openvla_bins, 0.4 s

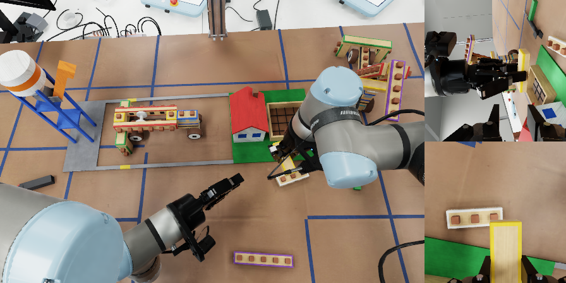R 197 42 743, -5 43 90, -96 24 -17, 31. L 59 95 659, 81 -45 37, -17 43 89, 32. Camera 828, -5 -41 -91

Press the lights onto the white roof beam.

142 131 141 129 132 124 1 128 128 128 128 128 128 92
